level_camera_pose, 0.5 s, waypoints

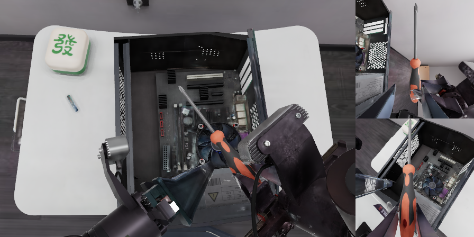R 96 401 38, -51 77 39, 76 18 63, 23. L 33 403 40, 75 21 62, 26 -97 1, 37. Camera 706, 1 96 27, 100 -1 0
R524600260449577539576518563023 L508601260575521562526403501037

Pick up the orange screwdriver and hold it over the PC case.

R524600260449577538575518563000 L511599265575521562527404500037
